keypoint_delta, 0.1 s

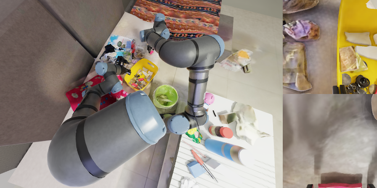R 128 765 721, -8 99 -7, 72 10 68, 61. L -89 684 422, 43 78 45, 81 -11 -58, 4. Camera 785, 3 96 28, 100 -3 0

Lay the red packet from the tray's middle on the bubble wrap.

R499480497503501502497500496 L500500500496500503503500497
